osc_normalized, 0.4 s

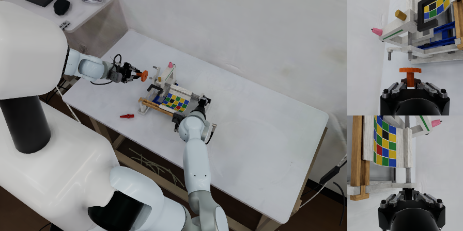R 632 -114 114, 84 23 -49, 50 4 87, 21. L 612 224 110, 71 -20 -68, -70 -7 -71, 19. Camera -99 -422 1183, 46 30 -84, 52 -85 -2

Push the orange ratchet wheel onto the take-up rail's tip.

[0.000, 0.000, 0.000, 0.000, 0.000, 0.000, 0.61, 0.006, -0.025, 0.007, 0.003, -0.002, -0.003, 1.00]
